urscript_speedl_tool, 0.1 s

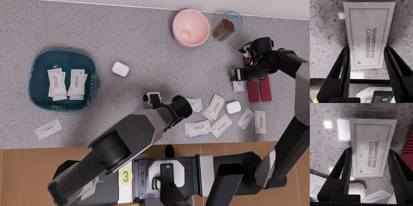R 498 832 228, 0 100 0, 100 0 9, 46. L 142 842 43, 1 100 0, 100 -1 10, 46. Camera 857, 18 97 14, 98 -18 0

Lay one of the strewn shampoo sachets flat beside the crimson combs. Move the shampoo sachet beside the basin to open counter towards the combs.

speedl(in_tool([0.002, 0.002, 0.018, 0.00, 0.00, 0.00]), a=5) # right
rq_move(200) # right
speedl(in_tool([0.000, -0.002, 0.009, 0.00, 0.00, 0.00]), a=5) # left
rq_move(160) # left
